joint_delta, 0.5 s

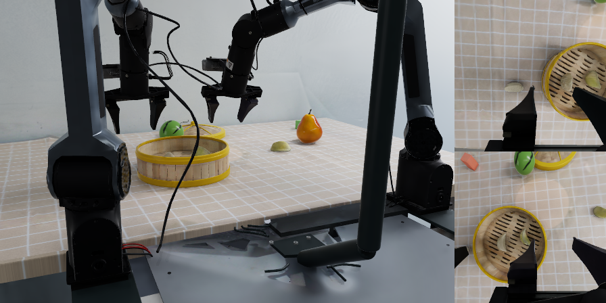R joints 46 104 -80 -21 51 57, 346 -42 125, 43 4 -90, -1 -100 -4, 71. L joints -23 90 -67 7 55 -32, 331 180 123, 27 -1 -96, 8 -100 3, 72. Camera -547 330 293, 89 -37 -25, -39 -92 0

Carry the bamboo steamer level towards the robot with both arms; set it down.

R509439548508537466504 L513440527494555544502
